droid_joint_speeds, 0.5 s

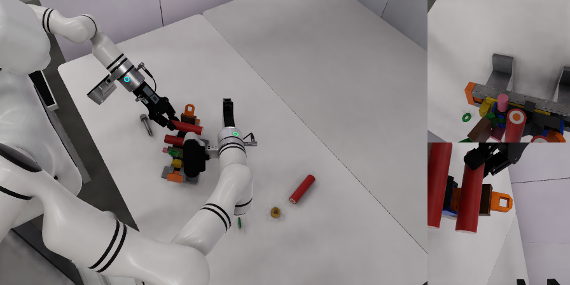R joints 32 94 -121 -66 -50 -34 2, 458 -19 204, 45 82 -36, 20 30 93, 28. L joints -15 -90 123 100 111 40 10, 337 56 135, 35 -66 -66, 68 66 -31, 24. Camera 115 -540 935, 29 50 -82, 86 -51 0

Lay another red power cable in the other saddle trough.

[-0.02, -0.16, -0.23, -0.13, 0.05, 0.30, 0.62, 0.55, 0.04, -0.07, 0.04, -0.10, 0.01, -0.08, 0.10, 0.39]
